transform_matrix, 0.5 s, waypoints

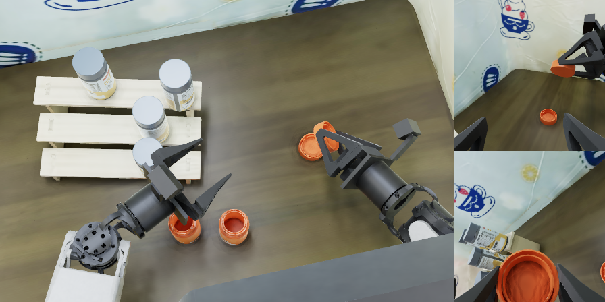R 409 -153 192, 87 43 -26, 5 -60 -80, 50. L 397 48 224, 47 -88 -7, -88 -46 -7, 69. Camera 160 68 1065, 28 -6 -96, -19 -98 0
right matrix: 0.498 0.053 0.865 0.409 -0.674 -0.604 0.425 -0.153 0.545 -0.795 -0.265 0.192; gripper: 0.050
left matrix: -0.024 -0.884 0.466 0.397 -0.097 -0.462 -0.881 0.048 0.995 -0.066 -0.074 0.224; gripper: 0.069

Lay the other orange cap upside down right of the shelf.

right matrix: 0.444 -0.261 0.857 0.454 -0.401 -0.913 -0.070 -0.242 0.801 -0.313 -0.510 0.097; gripper: 0.036
left matrix: 0.354 -0.661 0.662 0.412 -0.303 -0.750 -0.587 0.167 0.885 0.007 -0.466 0.199; gripper: 0.070
